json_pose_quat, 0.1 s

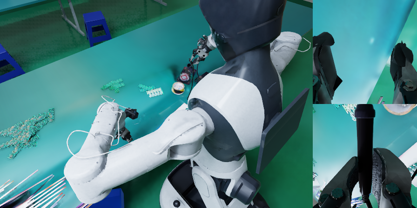R 440 -319 257, 43 36 -82, -72 -40 -56, 13. L 314 303 142, 4 -17 -98, -96 -26 0, 52. Camera -174 501 999, 50 -42 -76, -65 -76 0
{"right": {"position": [0.440, -0.319, 0.257], "rotation": [0.278, -0.831, 0.470, -0.104], "gripper": 0.013}, "left": {"position": [0.314, 0.303, 0.142], "rotation": [0.054, 0.792, -0.605, 0.068], "gripper": 0.052}}

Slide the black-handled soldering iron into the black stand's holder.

{"right": {"position": [0.461, -0.320, 0.228], "rotation": [0.279, -0.787, 0.542, -0.098], "gripper": 0.000}, "left": {"gripper": 0.053}}
